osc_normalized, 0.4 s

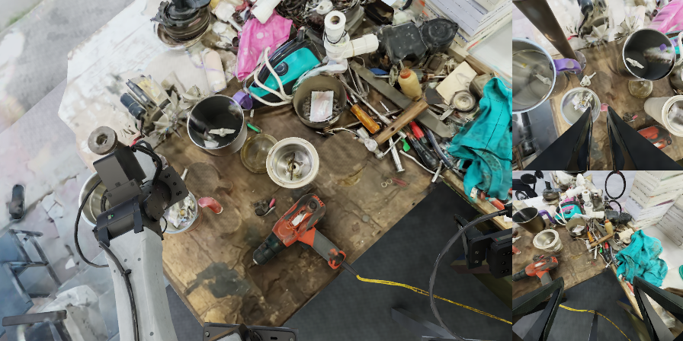R 259 -189 301, 73 25 -63, 31 -95 -1, 97. L 327 388 229, 43 19 -88, 49 -87 6, 22. Camera 167 72 915, 26 18 -95, 3 -98 -17

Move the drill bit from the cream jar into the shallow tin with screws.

[-0.001, 0.004, -0.002, 0.004, 0.003, 0.000, -1.00, 0.092, -0.269, -0.048, 0.003, 0.037, -0.160, 0.56]
